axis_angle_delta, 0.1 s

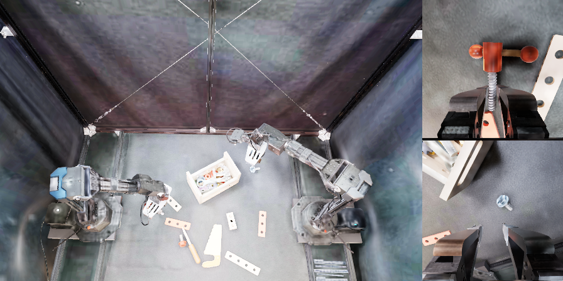R 223 -195 163, -7 0 -100, 89 -45 -6, 25. L 33 215 23, -13 17 -98, 86 -47 -20, 7. Camera -229 14 1244, 44 -2 -90, 1 -100 3

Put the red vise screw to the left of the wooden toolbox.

right position: 0.0 0.0 0.0; rotation: -0.97 -0.05 0.22 0.1; gripper: 2.6
left position: -0.1 0.2 -0.2; rotation: 0.97 0.23 0.06 0.7; gripper: 0.0
